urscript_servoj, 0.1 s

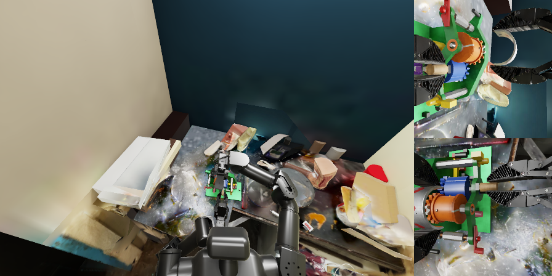R joints -101 -22 81 -84 4 -20 95, 501 -7 240, 22 1 -98, 14 99 5, 59. L joints -15 18 -51 -142 44 48 72, 416 -30 164, 95 -17 -26, -17 -99 0, 16. Camera -75 76 1192, 70 -1 -71, -2 -100 0
servoj([-1.7613, -0.3844, 1.4214, -1.4728, 0.0774, -0.3412, 1.6548]) # right
rq_move(112) # right
servoj([-0.2537, 0.3133, -0.8855, -2.4831, 0.7762, 0.8399, 1.2493]) # left
rq_move(217) # left

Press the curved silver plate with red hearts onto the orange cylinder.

servoj([-1.7869, -0.3237, 1.4711, -1.4305, 0.1065, -0.3270, 1.6744]) # right
rq_move(210) # right
rq_move(255) # left
